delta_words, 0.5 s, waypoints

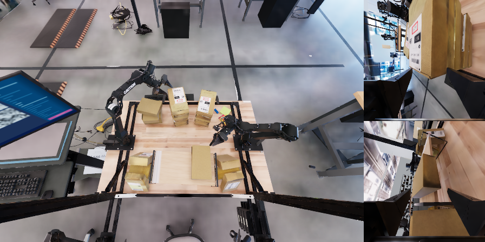R 195 866 240, -73 23 -64, 3 95 30, 79. L -103 783 622, 82 57 -9, -58 81 -13, 72. Camera 1051, -1 90 43, 100 1 0

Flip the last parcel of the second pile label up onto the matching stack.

R tipaway 0 open 1 L left 41 up 14 near 2 tipaway 0 open 1
